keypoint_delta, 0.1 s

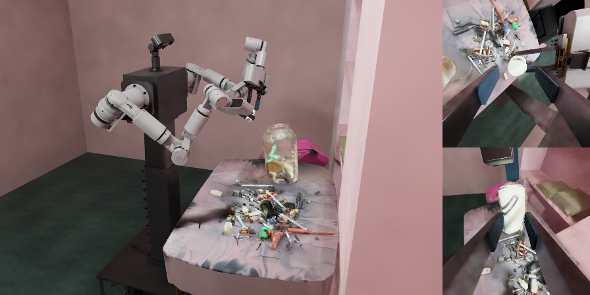R 133 503 1798, 57 54 62, 78 -14 -61, 31. L 152 455 1842, -20 82 -54, -66 -52 -55, 56. Camera 919, 0 34 94, 100 0 0

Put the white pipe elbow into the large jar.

R500488510509500492492504505 L500500500503502502497498498
